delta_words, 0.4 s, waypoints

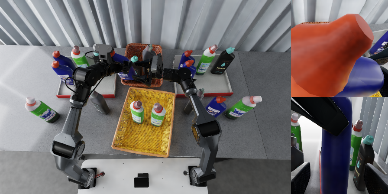R -40 649 456, -98 7 17, 17 -5 98, 67. L -107 603 466, 40 57 72, 91 -23 -33, 86. Camera 926, 1 90 44, 100 -1 0

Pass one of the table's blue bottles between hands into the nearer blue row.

R left 57 down 2 away 7 tipnear 1 open 1 L down 2 away 1 tipaway 0 close 41
